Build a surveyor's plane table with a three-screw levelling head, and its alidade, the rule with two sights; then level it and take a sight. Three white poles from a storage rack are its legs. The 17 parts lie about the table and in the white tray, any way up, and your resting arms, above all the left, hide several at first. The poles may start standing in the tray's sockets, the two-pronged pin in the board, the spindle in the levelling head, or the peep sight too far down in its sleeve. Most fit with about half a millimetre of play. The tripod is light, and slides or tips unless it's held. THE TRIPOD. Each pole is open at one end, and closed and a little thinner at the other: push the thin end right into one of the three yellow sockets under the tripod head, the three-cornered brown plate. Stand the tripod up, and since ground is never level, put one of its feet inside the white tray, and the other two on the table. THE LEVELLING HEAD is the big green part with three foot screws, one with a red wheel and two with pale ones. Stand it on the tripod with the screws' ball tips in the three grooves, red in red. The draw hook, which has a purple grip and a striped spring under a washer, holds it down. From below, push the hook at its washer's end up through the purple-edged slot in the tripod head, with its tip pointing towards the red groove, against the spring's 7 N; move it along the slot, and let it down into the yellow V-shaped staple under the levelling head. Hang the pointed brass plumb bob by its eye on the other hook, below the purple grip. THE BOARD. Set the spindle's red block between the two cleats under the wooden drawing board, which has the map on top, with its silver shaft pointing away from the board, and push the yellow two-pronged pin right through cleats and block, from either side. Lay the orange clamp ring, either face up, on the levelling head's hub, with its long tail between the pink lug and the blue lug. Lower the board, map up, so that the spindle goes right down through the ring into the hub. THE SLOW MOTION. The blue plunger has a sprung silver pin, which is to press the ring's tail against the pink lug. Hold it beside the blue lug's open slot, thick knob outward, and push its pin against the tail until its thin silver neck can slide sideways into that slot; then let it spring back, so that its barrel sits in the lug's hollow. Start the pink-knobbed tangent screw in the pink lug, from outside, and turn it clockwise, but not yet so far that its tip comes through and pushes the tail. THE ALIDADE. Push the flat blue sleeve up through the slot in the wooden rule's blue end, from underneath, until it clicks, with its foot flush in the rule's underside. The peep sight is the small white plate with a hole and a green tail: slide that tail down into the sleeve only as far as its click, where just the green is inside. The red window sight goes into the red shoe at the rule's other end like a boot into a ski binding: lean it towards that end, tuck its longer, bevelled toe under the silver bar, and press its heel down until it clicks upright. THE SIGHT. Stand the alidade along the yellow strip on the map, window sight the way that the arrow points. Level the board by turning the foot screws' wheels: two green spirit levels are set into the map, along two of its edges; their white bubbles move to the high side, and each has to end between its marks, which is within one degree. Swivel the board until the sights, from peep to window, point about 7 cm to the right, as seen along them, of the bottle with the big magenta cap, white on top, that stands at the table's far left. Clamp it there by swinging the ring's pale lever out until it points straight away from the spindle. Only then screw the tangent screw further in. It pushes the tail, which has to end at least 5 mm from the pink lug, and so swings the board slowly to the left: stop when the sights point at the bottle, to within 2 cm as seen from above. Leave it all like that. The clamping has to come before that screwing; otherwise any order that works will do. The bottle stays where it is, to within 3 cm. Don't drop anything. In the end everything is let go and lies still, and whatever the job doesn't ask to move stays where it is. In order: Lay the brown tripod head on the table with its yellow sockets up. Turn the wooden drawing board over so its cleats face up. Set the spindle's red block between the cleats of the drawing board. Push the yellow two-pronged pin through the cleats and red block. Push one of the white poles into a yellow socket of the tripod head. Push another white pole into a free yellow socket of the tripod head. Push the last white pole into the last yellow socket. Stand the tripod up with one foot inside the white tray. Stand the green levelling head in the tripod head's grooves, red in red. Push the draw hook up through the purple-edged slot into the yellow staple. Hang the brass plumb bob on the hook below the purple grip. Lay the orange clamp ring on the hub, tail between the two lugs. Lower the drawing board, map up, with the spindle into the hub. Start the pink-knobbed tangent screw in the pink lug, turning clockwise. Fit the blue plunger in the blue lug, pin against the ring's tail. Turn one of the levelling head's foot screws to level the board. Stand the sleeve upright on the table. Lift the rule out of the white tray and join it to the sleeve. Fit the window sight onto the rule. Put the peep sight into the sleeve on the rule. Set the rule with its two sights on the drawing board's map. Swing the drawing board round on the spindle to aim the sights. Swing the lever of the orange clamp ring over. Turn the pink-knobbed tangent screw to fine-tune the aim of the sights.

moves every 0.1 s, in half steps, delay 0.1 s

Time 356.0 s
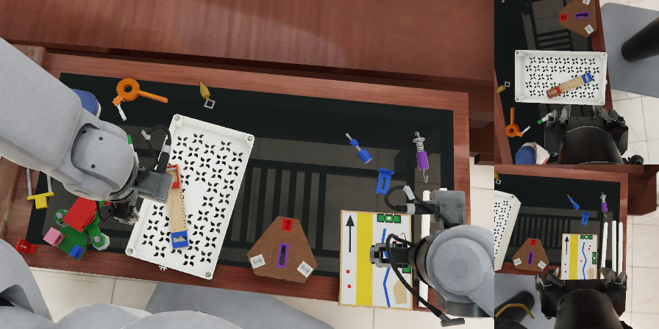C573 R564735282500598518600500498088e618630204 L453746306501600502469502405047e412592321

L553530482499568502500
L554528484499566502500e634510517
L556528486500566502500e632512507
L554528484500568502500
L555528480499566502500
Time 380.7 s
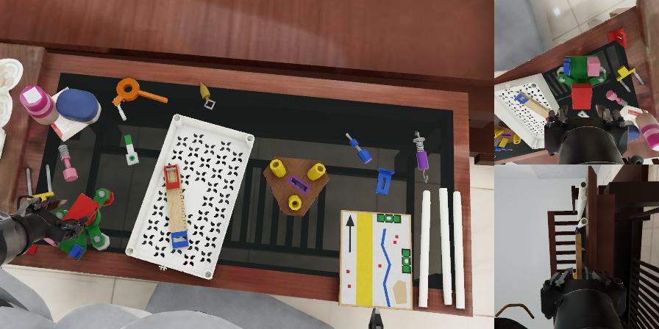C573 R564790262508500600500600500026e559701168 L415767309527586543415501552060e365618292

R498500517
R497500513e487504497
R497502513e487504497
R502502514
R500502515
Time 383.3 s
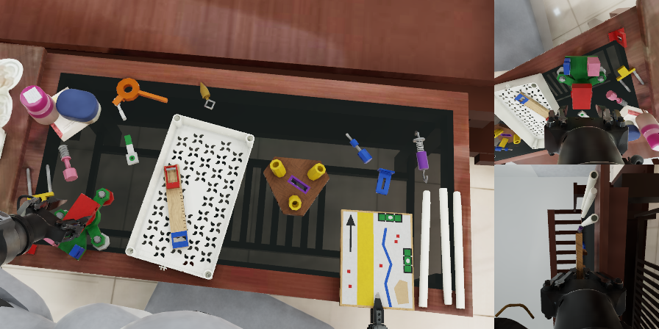C573 R564785269508501600500600499012e561699165 L415767309527586543415501552060e365618292

R500488502
R502496501
R504498501
R504498501
R504498501
hold
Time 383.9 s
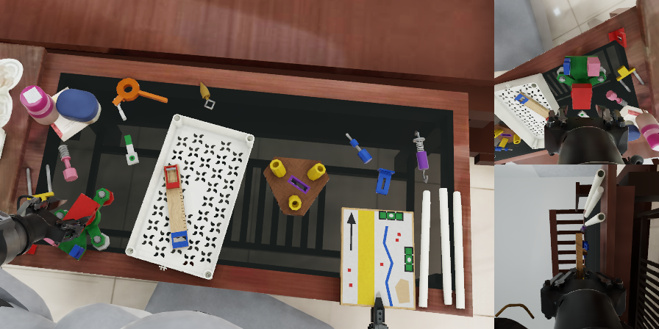C573 R564782269508500600500600500012e562697162 L415767309527586543415501552060e365618292

hold
hold
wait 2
R498456499484500477490
R495412495468500457490
R483388498473494451490
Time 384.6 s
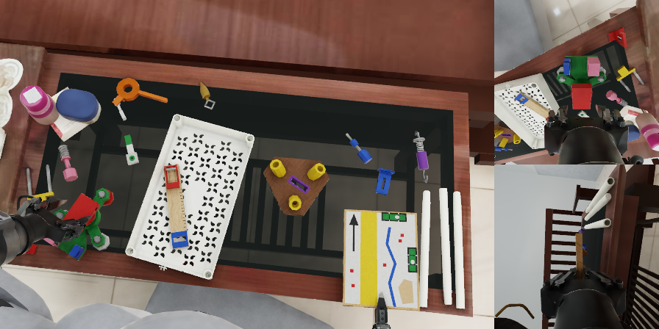C573 R566779268510510599513598489012e567691158 L415767309527586543415501552060e365618292

R465396509479490452490
R469422502481488449490e544428472
R474438496483488449490e529442478
R485450498484488446490
R485456500486486446490
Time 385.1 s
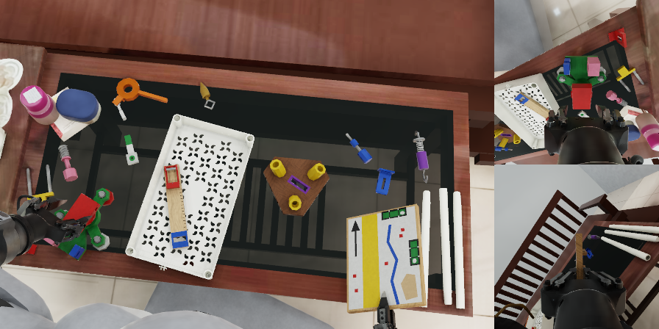C573 R563760267511527596561574473012e583669147 L415767309527586543415501552060e365618292

R483466496486484446490e502472483
R483472496488484445490e482482470
R492480494490486445490
R490486494490484445490
R492492494489484443490
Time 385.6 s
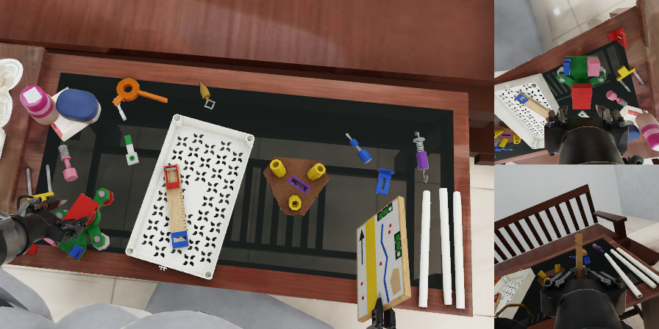C573 R560754266512532594594528479012e585663144 L415767309527586543415501552060e365618292

R492494494491482442490e476502479
R491500496494482444490e472508480
R494506493494484444490
R494512491494484444490
R490516492496484443490
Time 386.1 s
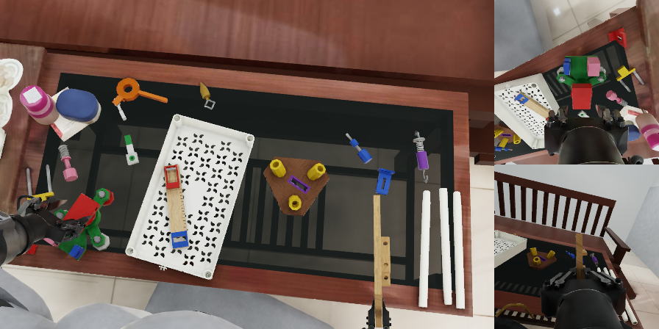C573 R558753265513532594596472496012e580664141 L415767309527586543415501552060e365618292

R490524492497484441490
R492528492497486441490
R492538492499486440490
R492540492502486442490
R494552491502490442490
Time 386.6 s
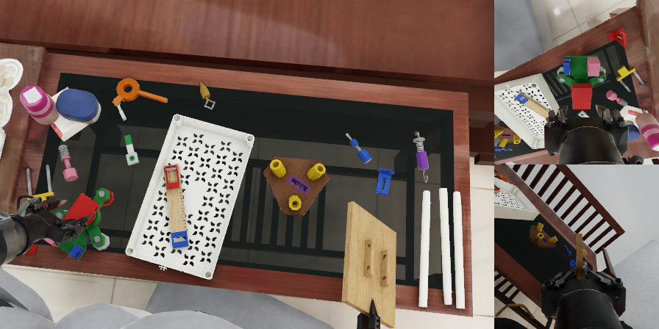C573 R555759264515525595566425509012e574672142 L415767309527586543415501552060e365618292

R492560492503490439490
R491574490507492440490
R495586489511494439490
R493600489511496448490
R495608489513500455490
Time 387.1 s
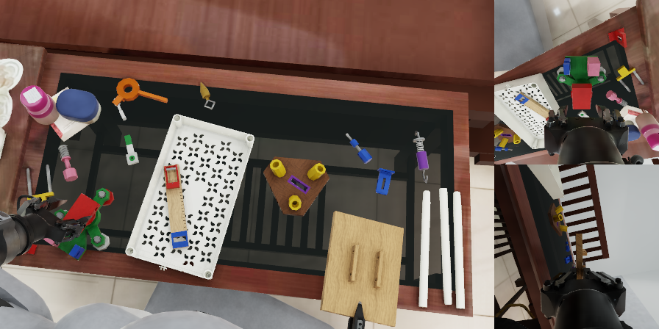C573 R553774263518507598516401504012e560690150 L415767309527586543415501552060e365618292

R499590490508500473490
R499572490498498490490
R504534491
R497510497
R494498500
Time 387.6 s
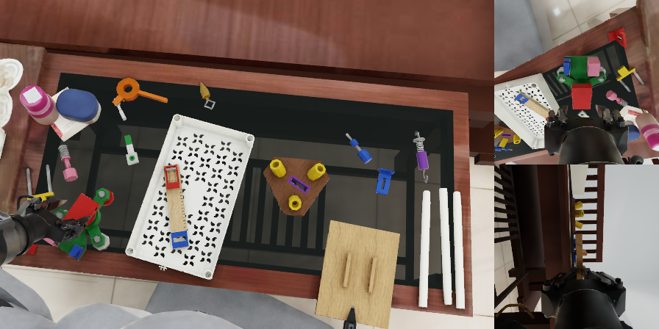C573 R554790262519500598500400500012e548704166 L415767309527586543415501552060e365618292

R494498500
R494498500
R494496500
R496498499
hold
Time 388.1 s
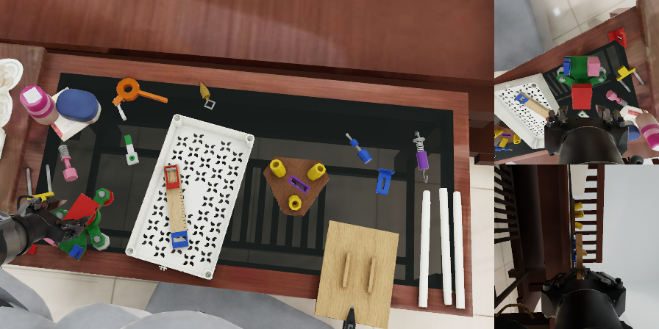C573 R553790262519500598500400500012e548704166 L415767309527586543415501552060e365618292

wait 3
R500506500
R500512500
R500514502
R500512502
R500510502
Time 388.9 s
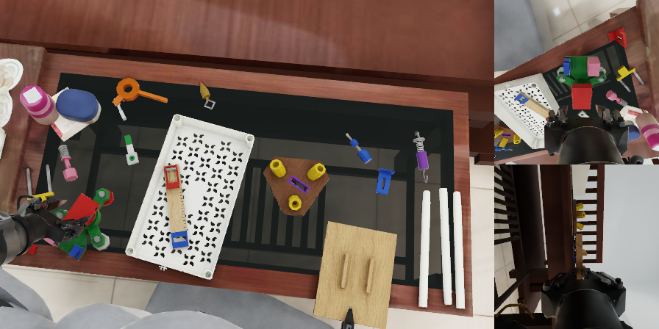C573 R553792262518500598500400500012e547705168 L415767309527586543415501552060e365618292

R502510501
R502508501
R502510501
R502512500e484506508
R500500500500500500490
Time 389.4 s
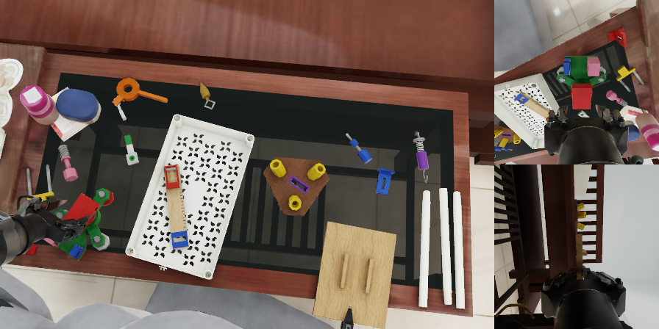C573 R552794262518498598500400498012e545707171 L415767309527586543415501552060e365618292

R500500500500500500490
hold
hold
R502502501500500500517
R502502501500500500517
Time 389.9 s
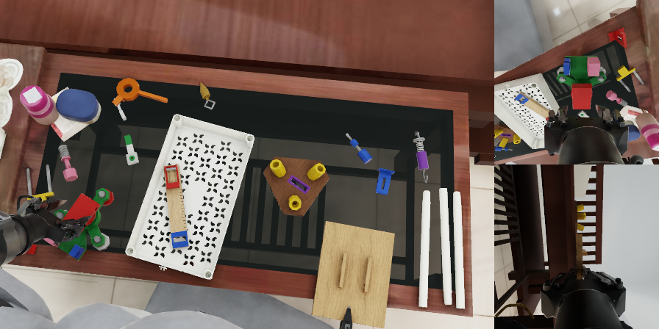C573 R552793262517498598500400498013e544707171 L415767309527586543415501552060e365618292

R502502500500500500514
hold
hold
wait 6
L504512507
L507520513
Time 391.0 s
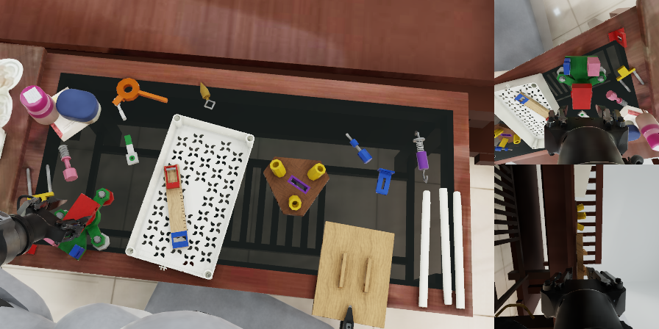C573 R552794262517498598500400498027e544707172 L415768309527586542415501552060e364619292

L509518518501500498500
L509514518
L503508512
L504506509
L506510509
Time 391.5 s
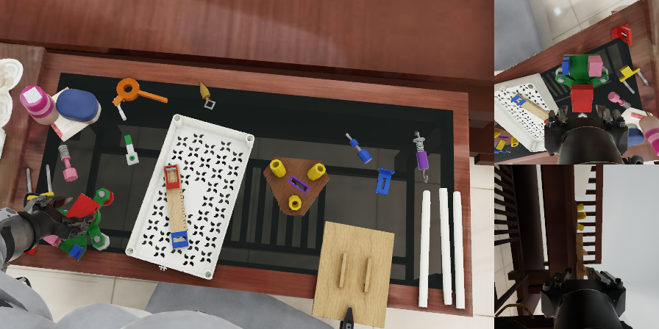C573 R552794262517498598500400498027e544707172 L417772311528586542415502552060e360624285

L507512511
L505510513
L505510511
L504504509
L501500506
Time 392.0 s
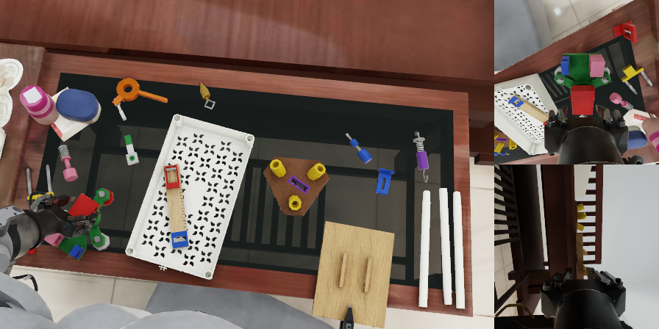C573 R552794262517498598500400498027e544707172 L418775312528586542415502552060e358628281

L501498504
hold
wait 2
L500500502500500498460
L500500502500500498460
L499500502500500500460
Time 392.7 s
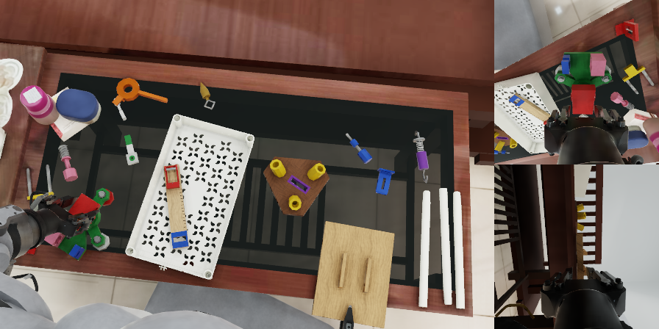C573 R552794262517498598500400498027e544707172 L418775312529586542415503552046e358628280

L498500500500500500460
L498500500500500500460
L500500500500500500460
hold
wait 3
R494500477 L500490500
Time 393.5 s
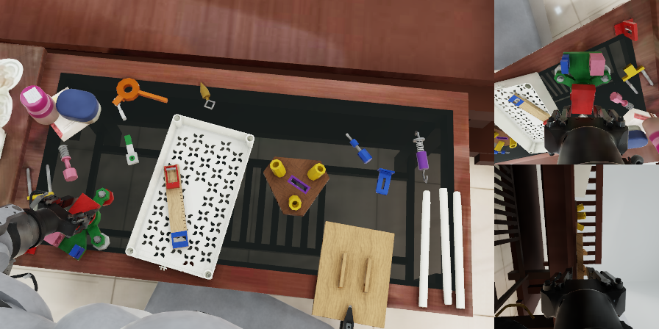C573 R552794262517498598500400498027e544707171 L418775313529586542415502552044e358627281

R490500453 L500480500
R492506461 L501486496
R494496469 L502488491
R494484470 L502486493
R498486468 L502486493
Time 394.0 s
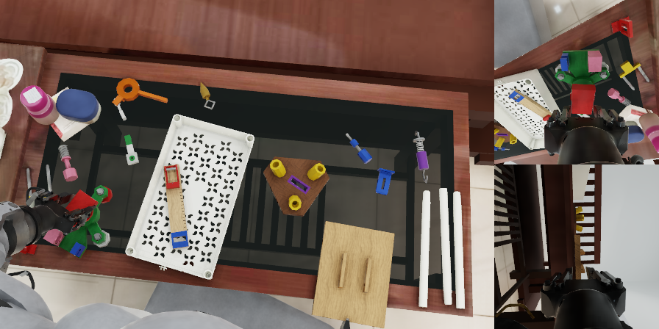C573 R550793255517498599500400498027e543705168 L418771314528586543415502552044e361623286

R501466479 L502478491
R500446485 L502468491
R500462492e506472451 L504478491
R499484502e493490481 L502494491
R503498503 L500500494
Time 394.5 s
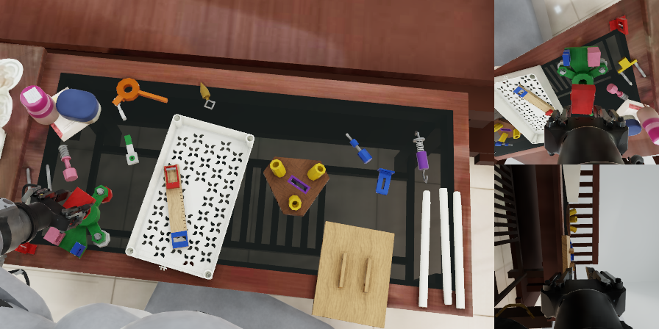C573 R549785250517498599500400498027e546699157 L418766313529586543415502552044e366617294

L501500496
L501500496
L503500495
L503500497
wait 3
R486476512496486509500 L531476492495498487490
R472450526494474518500 L560450485491496473490
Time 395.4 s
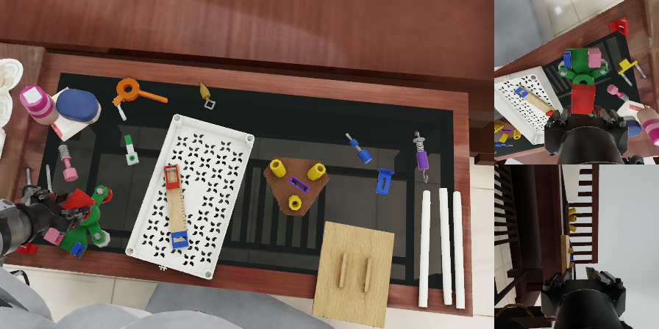C573 R549785251515499599502400499027e547698156 L419765312530586542415505552044e366617294

R468430535495468520500 L594456480486496460490
R457428540495468522500 L614474471479494452490e472520462
R458428538495468522500 L622478475476494448490e456544443
R458430536493468522500 L621478481474494449490
R461430535491470523500 L620478486473496451490
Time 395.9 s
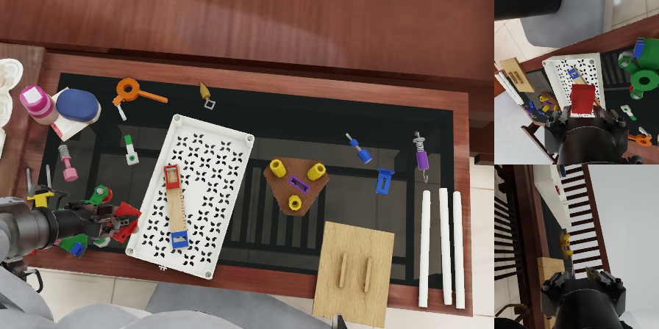C573 R542771259487508599519402510027e567684149 L447756304562574528423548543044e363620289

R461430535489470523500 L625478487471496452490
R462430537489470521500 L623476489470498454490
R464430538488470519500 L624476491468498455490
R465436534488472518500 L624476493466500455490
R470442528489476515500 L625476487464504456490
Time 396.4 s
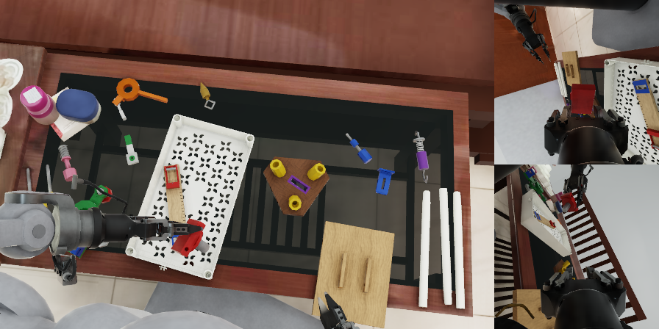C573 R533756267459515590532410530027e585672151 L479751295588547508452586521044e358648269

R475450525491480513500 L623478487463508460490
R479456522492484510500 L620480486463508462490
R483462521492486510500 L601484491469508469490
R484466517492486508500 L582490489473508476490e560572524
R488468518493486506500 L565492496479508481490e550550535
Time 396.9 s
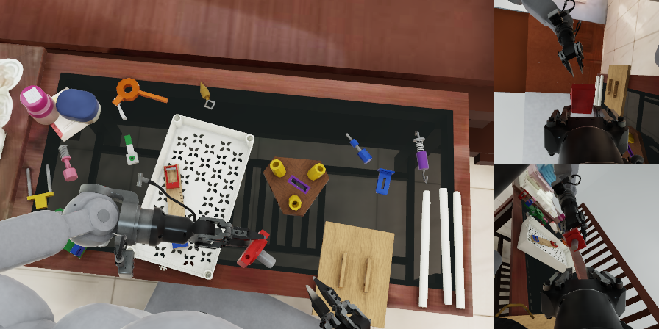C573 R527746272443518580536418544027e593666155 L508745289598515490484598492044e371679263

R487470516494488508500 L557494489481510484490
R493480512497494505500 L532498498492504492490
R497492505 L509500504
L499502504
hold
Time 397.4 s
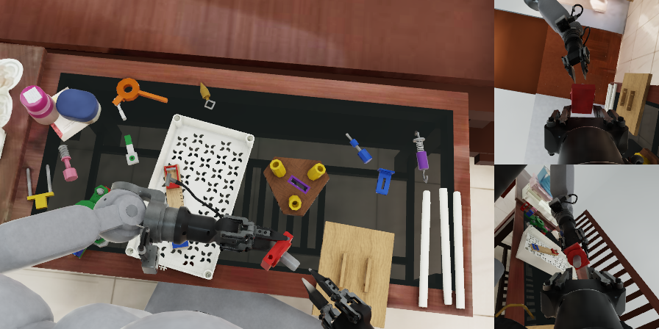C573 R525742274437519575536421550027e595664157 L517744288599504484493598482044e379687267

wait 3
R488504509
R477506516
R475506517500502502500
R481506513
R486508512
R490506511
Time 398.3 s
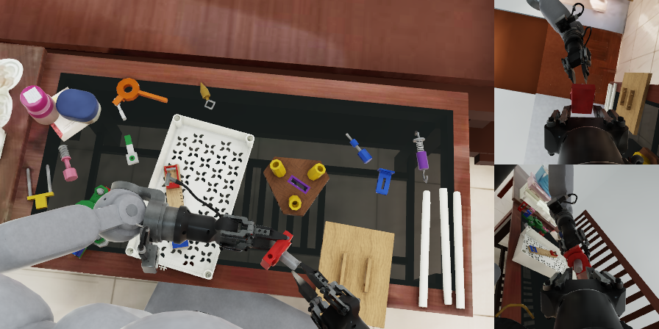C573 R520743278437518576537421549027e593669158 L517744288599505484493598482044e379687267

R490506511
R490506511
R490506511
R494506508e503506512
R497504503e506502509
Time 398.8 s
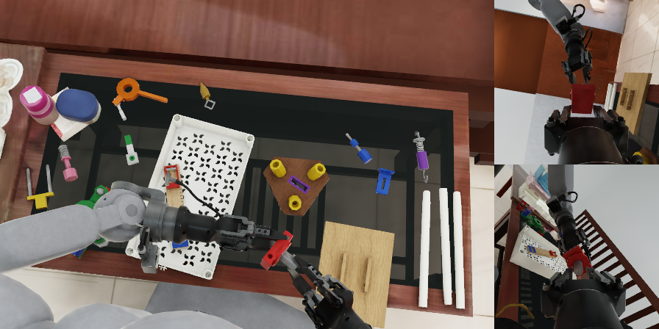C573 R518743281437518576537421549027e592672159 L517744288599505484493598482044e379687267

hold
hold
hold
R500502500500502500472
R500500500500500500472
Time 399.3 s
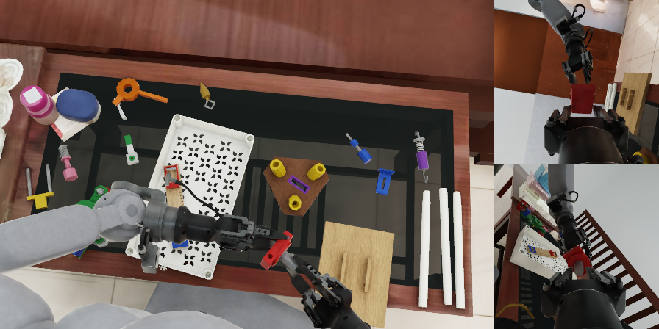C573 R518744281438518576537421549024e592672160 L517744288599504484493598482044e379687267

R498500500500500500481
R498500500500500500481
R498500500500500500481
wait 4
L500500500500500500514
L500500500500500500509
L500500500500500500507
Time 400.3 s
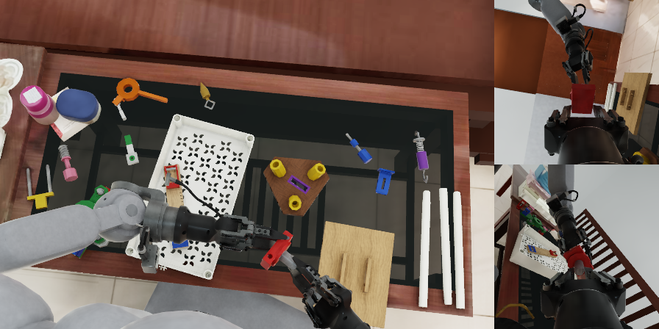C573 R518744281438518576537421549020e592672160 L517744288599504484493598482049e379687267

hold
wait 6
L484498502
L472498503
L468502504
L474502503e485472531
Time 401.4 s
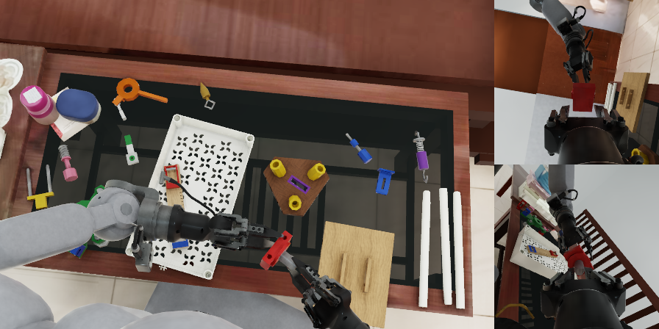C573 R518744281438518576537421549020e592672160 L514743289599504484493598483052e377685267

L478502504e488472534
L482504501
L485500500
L484502502
L484502502e493482520
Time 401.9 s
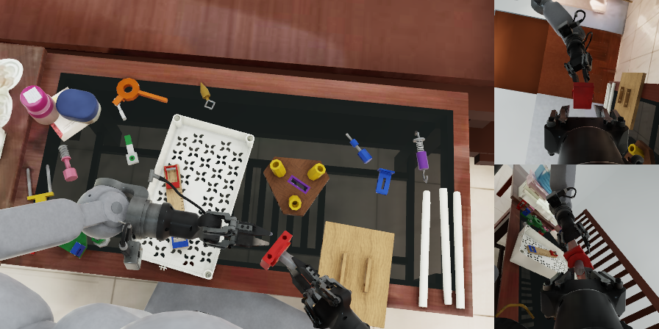C573 R518744281438518576537421549020e592672160 L509743290599504484493598483052e375681272

L487504499e496482524
L494502500
hold
hold
hold
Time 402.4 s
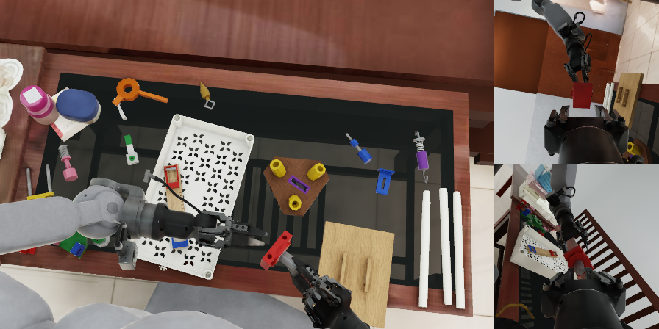C573 R518744281438518576537421549020e593671160 L507743290599504484493598483052e373676275

R514510498496500485490 L449476503479492514486
R527520499492500469490 L402452503460484529486
R531520498491498465490 L379456494453480535490
R526520497491496465490 L386460490451476533500
R529520499491496465490 L388478492449474534500
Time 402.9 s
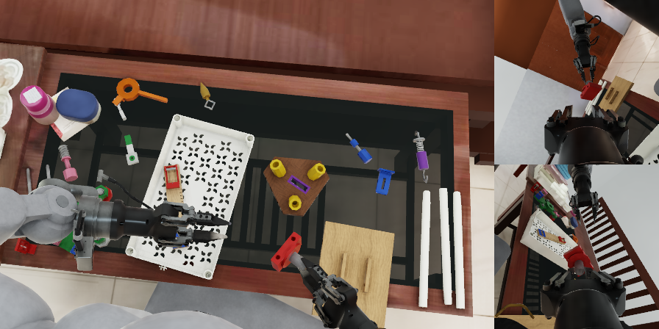C573 R524749281443536574519418554020e596667160 L488736293598521496479586453039e362652278

R527518501491496465490 L393490492448472532500
R527518501491494465490 L397500493450466529500
R529518501490494468490 L398506497452462529500
R531520500488492468490 L401512499453460527500
R529520499487492466490 L403516500455458524500
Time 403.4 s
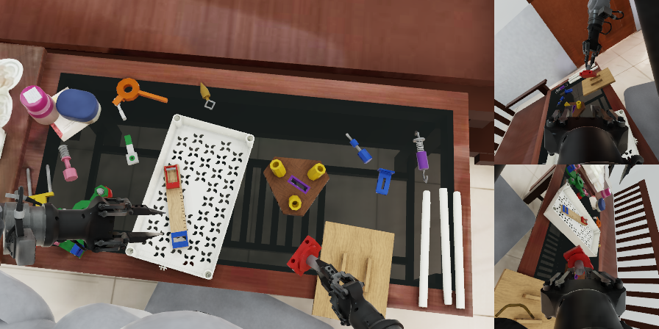C573 R532755281456560567489422562020e599662162 L460735296587548511484549414038e362616287

R529520501487490466490 L405522502456454522500
R524520498488488468490 L408524503458452521500
R528520503488490468490 L408528503461448518500
R525522500484490471490 L411530506465446517500
R527520501484488471490 L413536506467444515500e503484497
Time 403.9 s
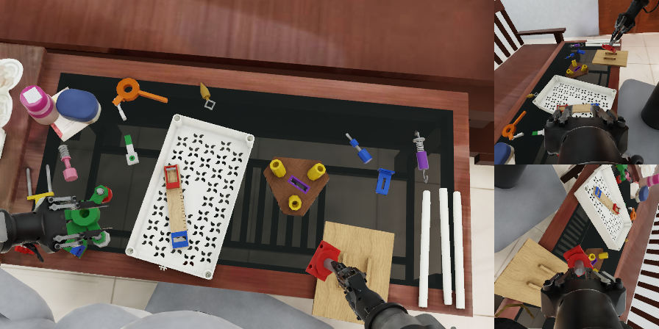C573 R541761281472579554461439569020e600665167 L435741300567570526523513404038e369601292

R529520501484486471490 L418536509471442514500e498492490
R527522499482486472490 L421540514474440513500
R529524499480486472490 L425544513478438510500
R531524500481486474490 L425550515481436507500
R533524502481486474490 L428554517483436506500
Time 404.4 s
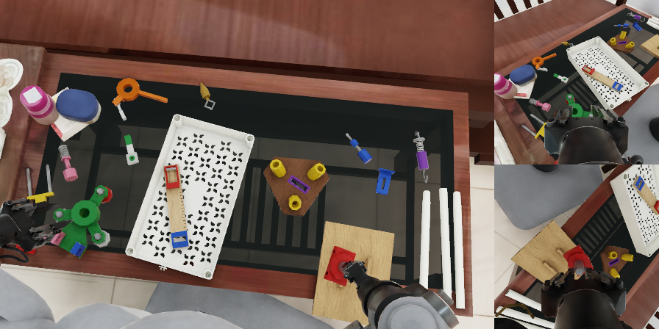C573 R548766280489592537438464570020e599674176 L412752304539584537572497431038e368602291

R529522499481486476490 L429562522489436507500
R525520500482488480490 L434566525493436506500
R522522498485490483490 L441576526497436503500
R520522499486492485490 L444582531501436504500
R513526495489494490490 L459578527505446503500
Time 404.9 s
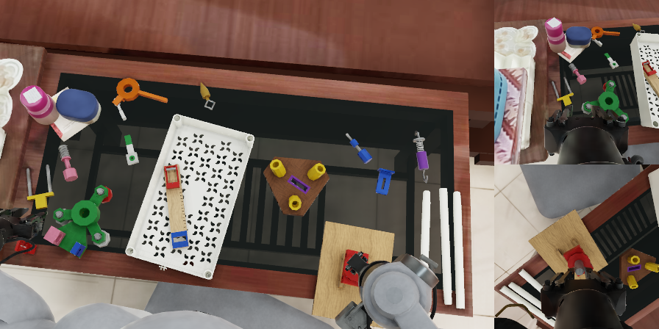C573 R555771281504597523426488566020e597681187 L393770309508590544599498486038e362617286

R508526498495498495490 L474570527506458500500
R505528495 L481562523504468501500
R501526498 L488556524504474501500
R501516496e505494505 L496530516504486501500
R500508494e507492502 L498508509
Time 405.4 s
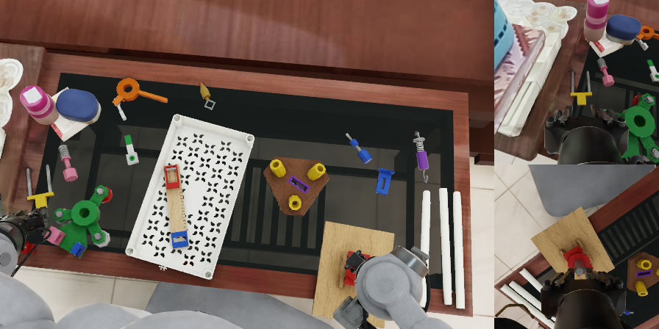C573 R556776281507598520424492565020e596683190 L387786313491588547598500519038e359636280

R503502497 L499500504
R501504496
R501504496
R501504496
R501502496
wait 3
R500506498502498500490
R501512498
R503510497
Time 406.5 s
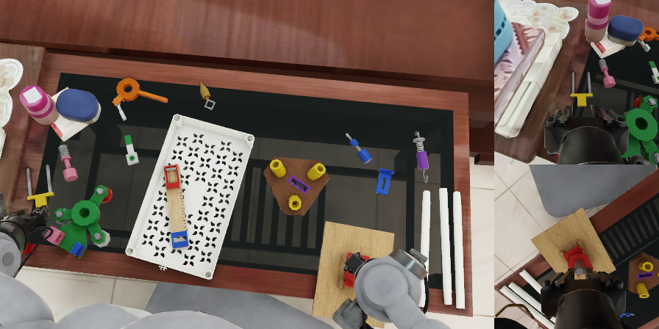C573 R556778280507598520424492564020e596683191 L387787314491588547598500520038e359638280

R506506499
R504506501501500498490
R502506500500500494490
R498506499498500490490
R496508501498500490490
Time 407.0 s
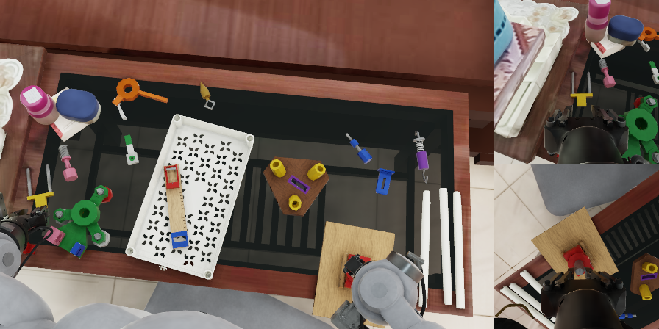C573 R557779280510597520424495564020e596683191 L387787314491588547598500520038e359638280

R499504502
hold
hold
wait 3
R500504502500500498490
R499512502499500496490
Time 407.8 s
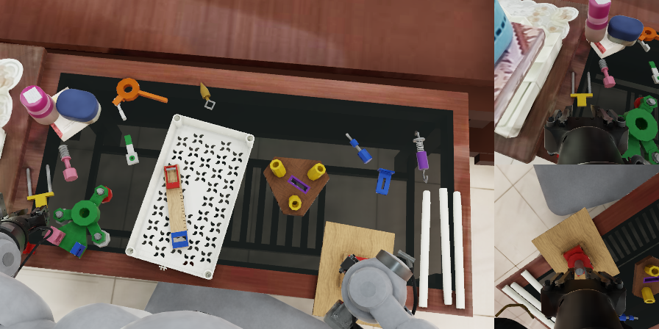C573 R556780280513597519424498564020e594685192 L387787314491588547598500520038e359638280

R498512500
R498508499
R500508500
R498510500
R498508499
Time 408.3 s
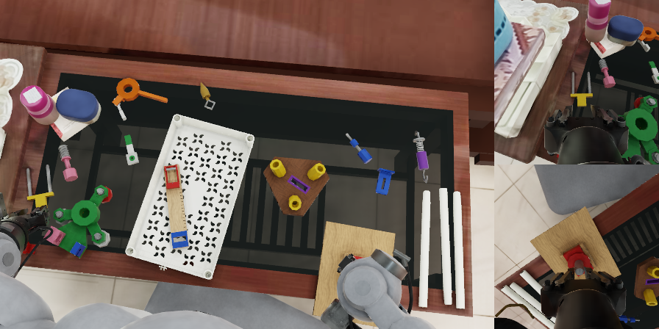C573 R556782280515597519424499565020e593686193 L387787314491588547598500520038e359638280

R500500500
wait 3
L500512508
L499522513
L498522515
L497516513502500500500
